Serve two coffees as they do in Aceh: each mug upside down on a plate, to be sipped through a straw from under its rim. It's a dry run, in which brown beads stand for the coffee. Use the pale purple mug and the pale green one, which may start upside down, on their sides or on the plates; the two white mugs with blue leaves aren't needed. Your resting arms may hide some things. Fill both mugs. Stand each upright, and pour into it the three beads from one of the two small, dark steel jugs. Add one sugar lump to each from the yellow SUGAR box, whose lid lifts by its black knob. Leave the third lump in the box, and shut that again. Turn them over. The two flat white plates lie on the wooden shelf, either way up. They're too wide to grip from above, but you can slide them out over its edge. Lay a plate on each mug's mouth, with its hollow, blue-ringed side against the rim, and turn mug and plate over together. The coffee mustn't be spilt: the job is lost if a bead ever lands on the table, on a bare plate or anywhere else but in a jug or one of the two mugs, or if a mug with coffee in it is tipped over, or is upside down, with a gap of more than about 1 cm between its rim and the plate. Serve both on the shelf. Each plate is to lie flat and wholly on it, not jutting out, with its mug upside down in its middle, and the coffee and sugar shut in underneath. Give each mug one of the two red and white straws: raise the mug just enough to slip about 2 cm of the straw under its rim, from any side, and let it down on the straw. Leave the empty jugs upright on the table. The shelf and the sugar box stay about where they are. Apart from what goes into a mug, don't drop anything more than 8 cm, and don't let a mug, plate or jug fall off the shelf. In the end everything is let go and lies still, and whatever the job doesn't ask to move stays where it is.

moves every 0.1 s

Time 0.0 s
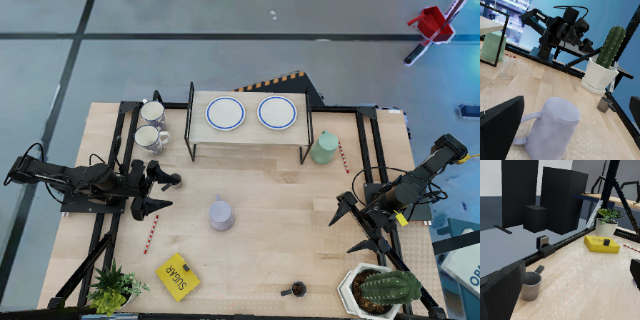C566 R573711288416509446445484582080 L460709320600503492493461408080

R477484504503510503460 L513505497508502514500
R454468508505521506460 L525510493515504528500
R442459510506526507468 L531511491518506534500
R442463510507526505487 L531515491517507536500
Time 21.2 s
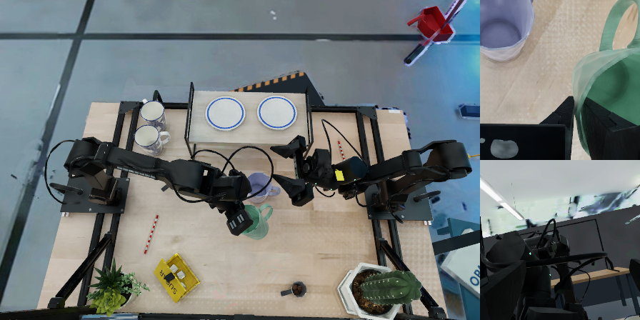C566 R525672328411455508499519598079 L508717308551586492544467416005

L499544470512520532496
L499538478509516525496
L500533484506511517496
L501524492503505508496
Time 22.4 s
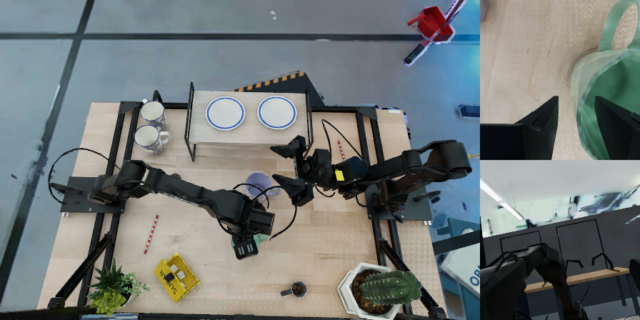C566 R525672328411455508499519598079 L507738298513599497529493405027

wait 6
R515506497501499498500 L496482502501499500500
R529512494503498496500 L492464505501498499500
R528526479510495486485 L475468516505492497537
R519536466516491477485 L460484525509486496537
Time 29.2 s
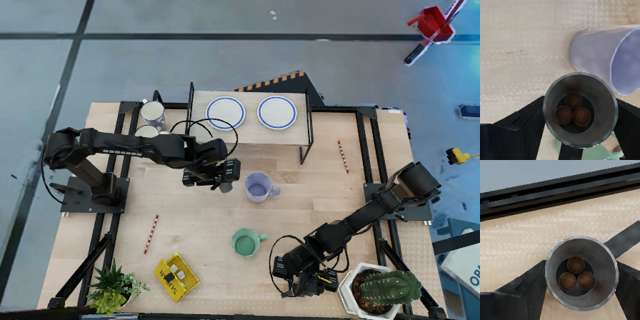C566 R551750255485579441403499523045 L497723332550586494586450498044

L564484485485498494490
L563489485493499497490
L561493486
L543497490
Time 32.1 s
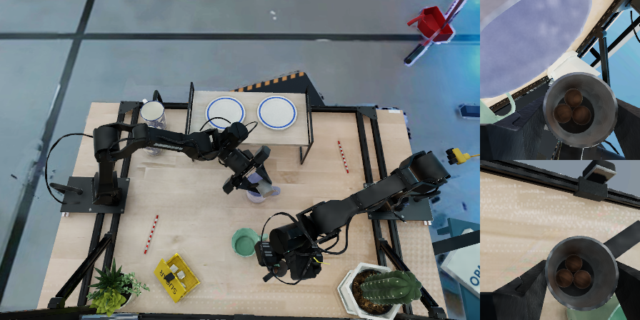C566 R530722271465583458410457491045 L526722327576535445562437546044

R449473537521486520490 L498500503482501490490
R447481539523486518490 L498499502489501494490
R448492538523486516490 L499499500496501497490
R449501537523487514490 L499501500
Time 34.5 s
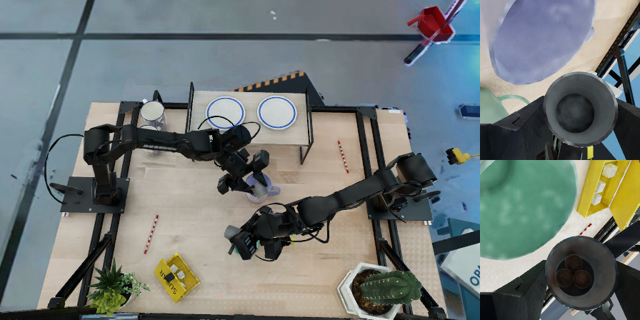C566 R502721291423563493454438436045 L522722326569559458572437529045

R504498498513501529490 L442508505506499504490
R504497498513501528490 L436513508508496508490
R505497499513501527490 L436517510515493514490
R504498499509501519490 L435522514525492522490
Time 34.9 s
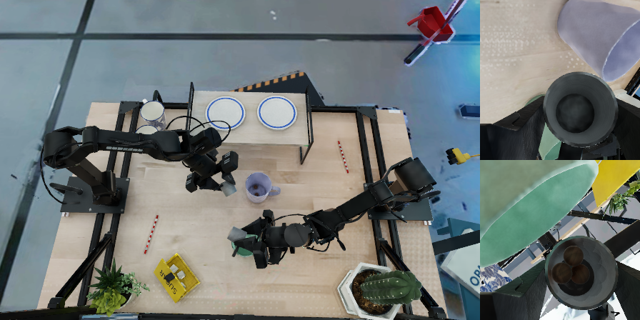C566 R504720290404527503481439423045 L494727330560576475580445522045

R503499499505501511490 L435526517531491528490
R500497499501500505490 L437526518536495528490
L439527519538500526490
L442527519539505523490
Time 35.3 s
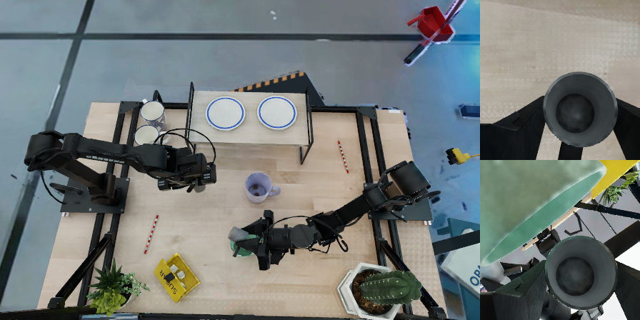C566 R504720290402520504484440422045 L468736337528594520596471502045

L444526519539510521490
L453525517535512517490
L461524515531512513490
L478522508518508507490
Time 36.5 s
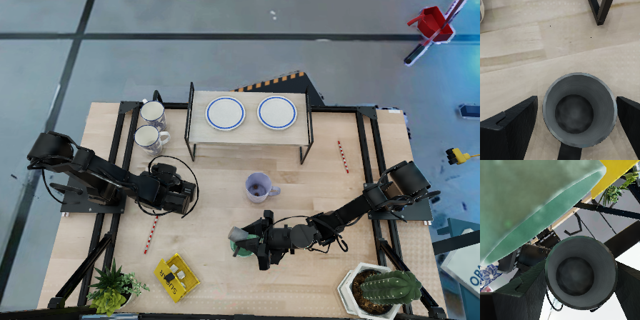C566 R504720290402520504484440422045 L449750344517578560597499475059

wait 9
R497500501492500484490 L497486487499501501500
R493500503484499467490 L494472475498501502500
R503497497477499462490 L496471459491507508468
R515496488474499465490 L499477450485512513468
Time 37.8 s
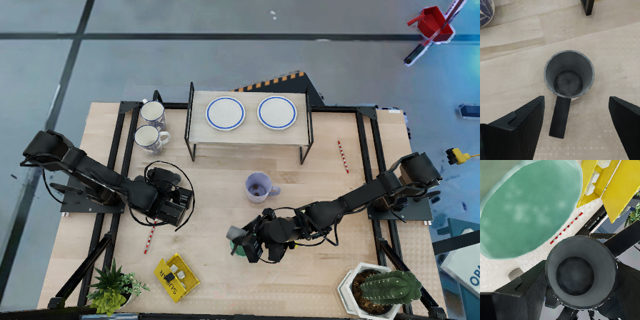C566 R504720289418557495459435437045 L449741333514583553595503470040

R534494473470501472490 L507487438478516517479
R548494464466504475490 L510495434476517520500
R555506460466507474490 L514501433474516520500
R554515459467508473490 L517503433473515519500
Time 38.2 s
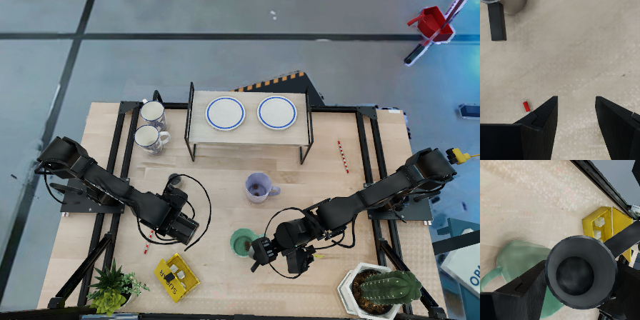C566 R522719276440574470430433473045 L454740306498598520584512447028

R552527461470510470490 L518505434472513517500
R549534463473511467490 L518506434472512516500
R545541466476513465490 L517508436472512514500
R543546469478514463490 L517508437472511512500
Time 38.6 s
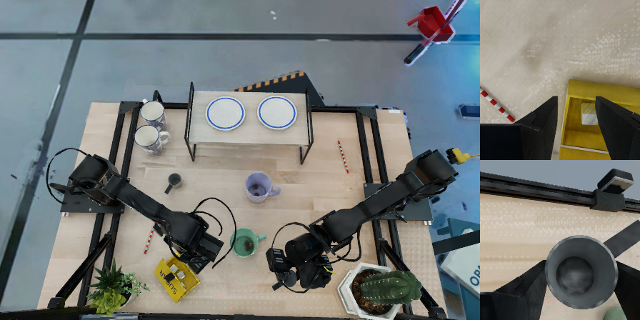C566 R541733261468580449406467508045 L460744280477596484572506431028

R534545476484512468490 L505505450480508509500
R526541481488510473490 L495501461487504505500
R513531489494505486490 L487496474495502502500
R506523496498502495490 L485493482
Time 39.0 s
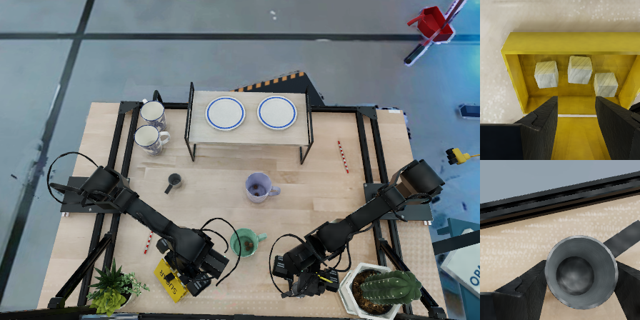C566 R550746255485579441403499524045 L459744266469590470567499426028

R501512499 L487493489
R500507500 L491495493
R501504500500500499516 L496497496
R500502501500500499516 L499499499
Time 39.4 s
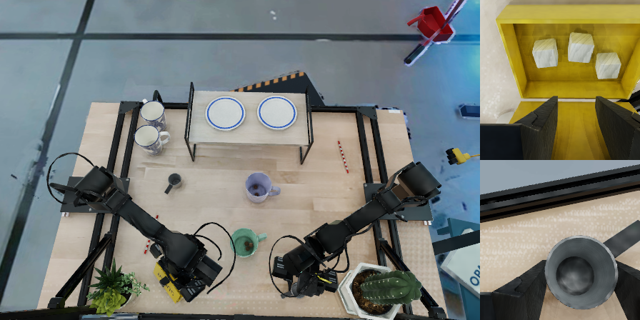C566 R550750255484579441403498523051 L456742263469591471567499426028

R501501500500500500514
hold
hold
hold
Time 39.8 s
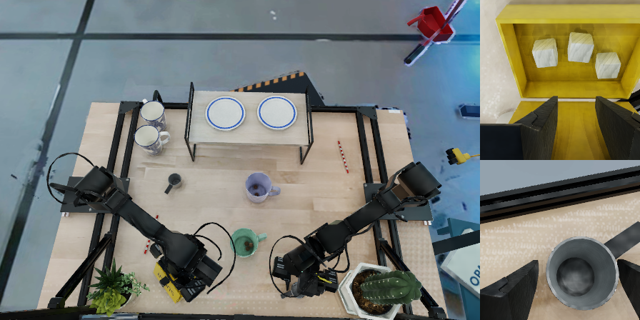C566 R550750255484579441403498523059 L456742263469591471567499426028

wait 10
R502487513 L509508506500504500500
R503472526500501500500 L519515511500509500500
R496469541500508500460 L518518510500509500500
R489474548499515501460 L511517505500506499500
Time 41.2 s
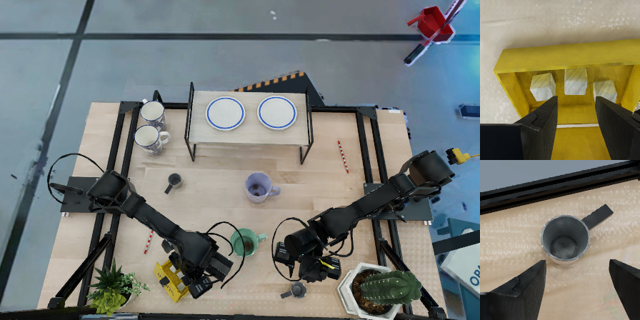C566 R551741264482579441404498527047 L461747266466590473560499420028

R481478557498521501460 L502517500
R478480561498524502472 L497516497
R475480563498525503485 L496512497
R476480562498525503500 L497507498
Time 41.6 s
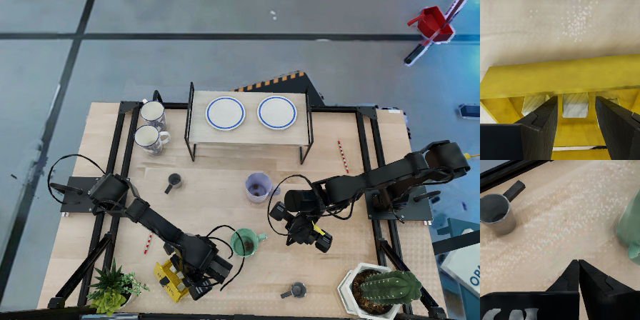C566 R541732290459576450420496560000 L460753265467591474559498419028

R476480563497524502500 L499503499500500500480
R476481564497524502500 L500501500500500501480
R476481564498523503500 L500501500500500500489
R476481563499523504500 L499501499500500500491
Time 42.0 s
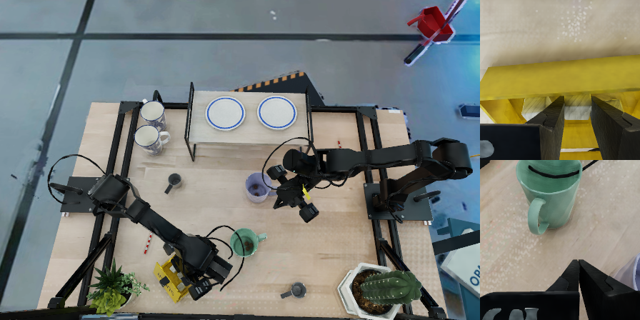C566 R531724316442573464444496583000 L460753265466590474559499419018

R476482564499522504500 L499501500500500500491
R476482564498521503500 L500500500501500500491
R476483563498519503500
R476483564499518504500
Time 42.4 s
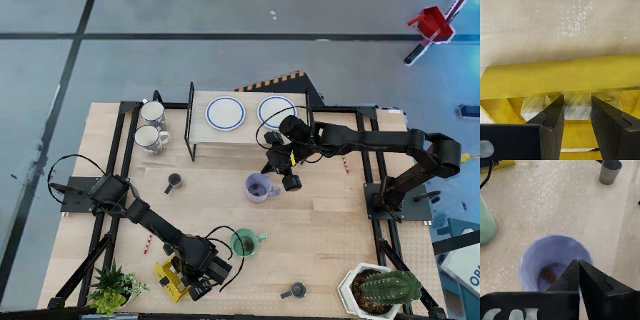C566 R522717342431570481470496595000 L460753265467591474559499419018

R476484564499517504500
R476484564499517504500
R476484564498516504500
R476485564499515504500
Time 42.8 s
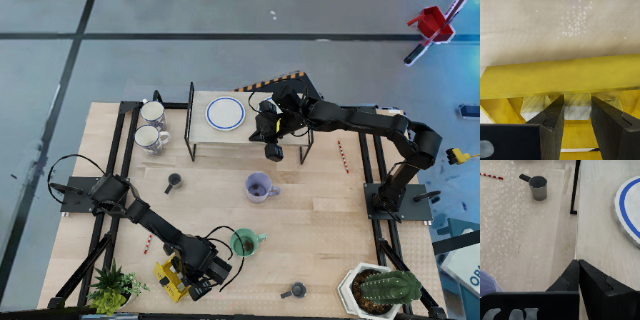C566 R512711367424565497493496600000 L460753265467591474559499419018

R477485564499514505500
R477486564499513505500
R476486564499512504500
R476487565499511504500
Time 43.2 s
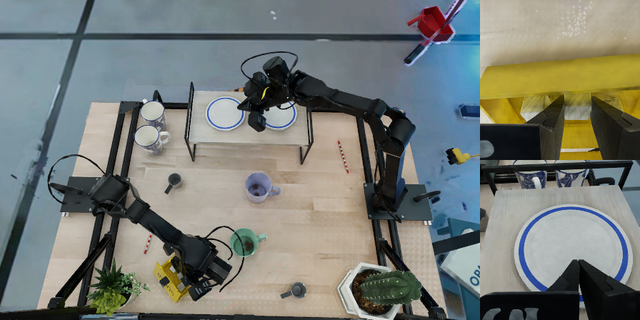C566 R503707390421561509509497600000 L460753265467591474559499419018

R481490553499509504500
R485492542500507503500
R491497522500504501500
R496499508
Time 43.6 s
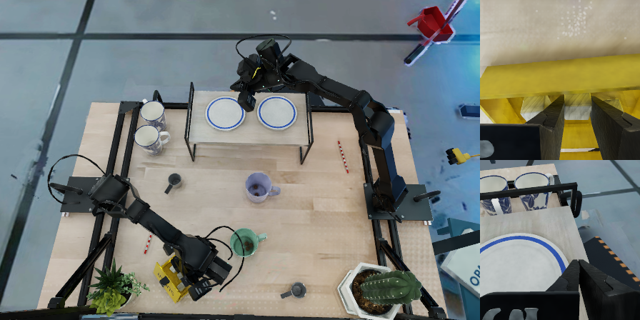C566 R497704408420558517520498598000 L460753265467591474559499419018

hold
hold
hold
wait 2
R500512506 L504487504499501499490
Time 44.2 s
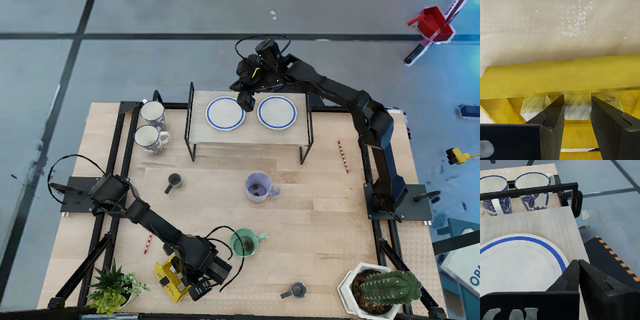C566 R497704407421558517520499598000 L460753265467591474559499419018

R500525512500502500500 L508475507499502498490
R500529512 L519464515498508491490
R500525507 L528461521498515484490
R499515499 L538459527498522477490
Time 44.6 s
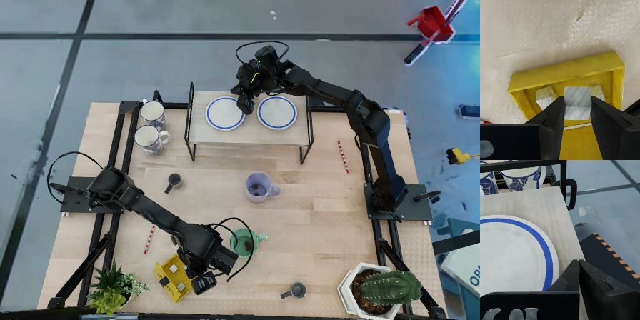C566 R497714411421558519522499598000 L469739271476594476546489412018

R499510494 L543458530499524474490
R497505486 L547461529502525473490
R495501481 L550464529505525474490
R495499477 L555473526508527476490
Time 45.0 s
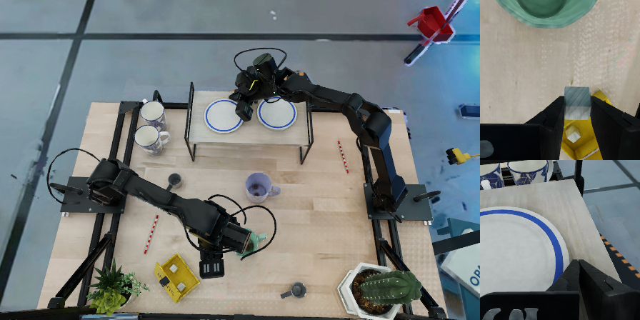C566 R496716407421558519522498598000 L486726281500598481512481403018

R495500474 L559480524510527476490
R495501474 L554496515511524480490
R494500474499500501500 L548507509511522483490
R495500476 L529508503507514490490
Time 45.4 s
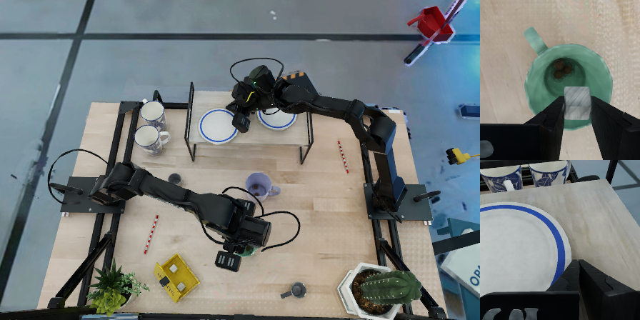C566 R493716395421558518522499598000 L509724288523597490471497404018

R495500476 L513504501503506495490
R496499483 L503500500
R498499490
R500500496
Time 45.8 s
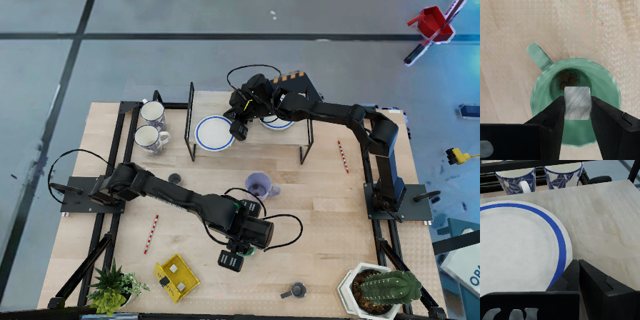C566 R492716389421558518522499598000 L511725288525596490468499405018

hold
hold
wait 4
R512488506500501497500 L499513500
R523476512499501494500 L498526500
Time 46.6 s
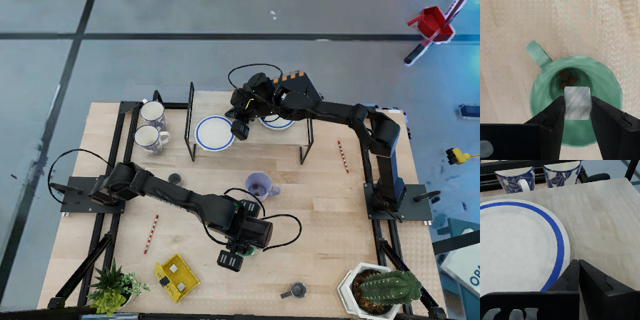C566 R493715389421559518522499598000 L511726288525596490468499405018

R543479520498502490500 L498523499500500501514
R556489523497502486500 L499512500500500501513
R563495524496502484500 L501502500500500499510
R564494525496503484500
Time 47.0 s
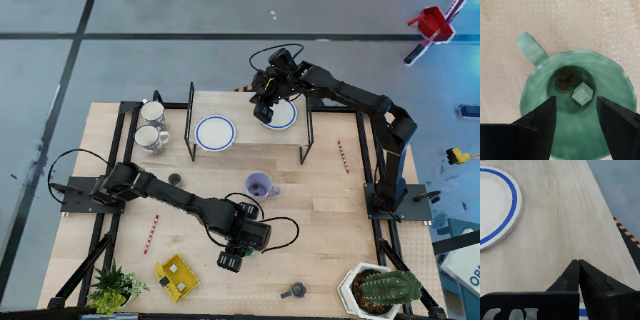C566 R517708399436575517525499597000 L510733288525596490468499405029

R563492524496502485500
R563494524496502484500
R548495518498502488500
R534497513498501491500
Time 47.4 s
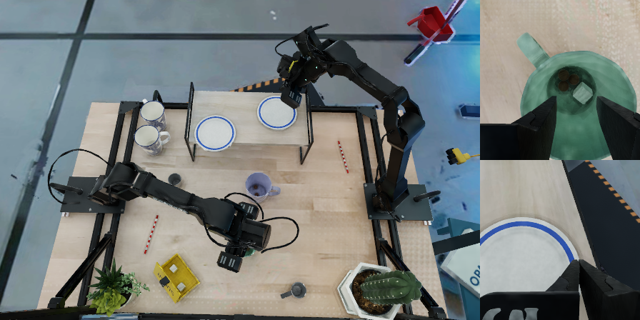C566 R539705408451586515528499596000 L510733288525596490468499405029

R515499506499501496500
R505498503
hold
hold
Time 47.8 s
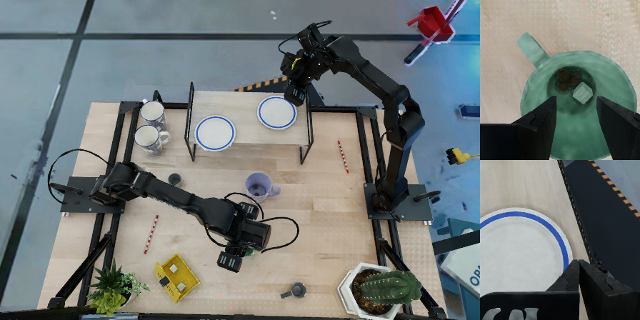C566 R541704409453587515528499596000 L510733288525596490468499405029

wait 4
R501513506499501496500 L492488496498497503500
R501526512498502493500 L485476493496493505500
R501528510498502493500 L465480485491484512500
R501524505498501496500 L448491477487476519500
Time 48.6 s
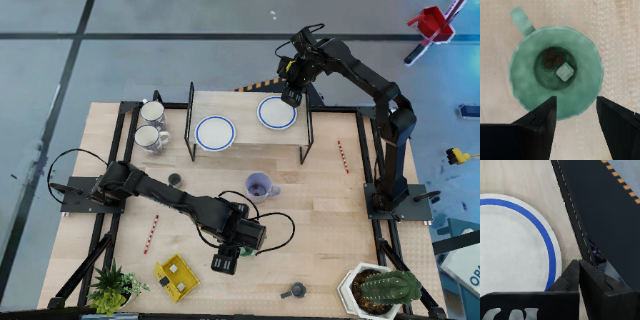C566 R542712412460590514530499595000 L504726286520597488478493403029

R499515499 L439505471487471524500
R497511494 L437512471489469525500
R495505487 L438521472492469527500
R494502481 L441526473495469528500
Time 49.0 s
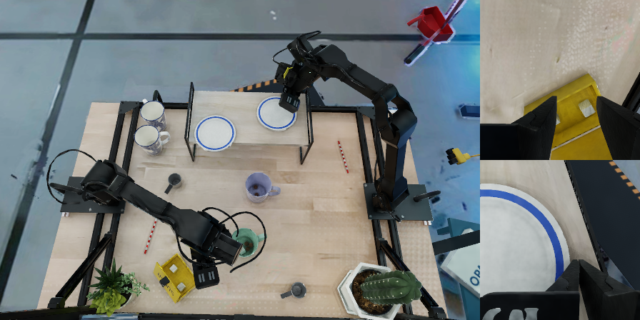C566 R541717408461591513530499595000 L476731273490597476533481408029

R493500477 L447530476498471528500
R492501475 L450533477501472527500
R492501475 L466525484502480519500
R492501475 L479516490502488512500
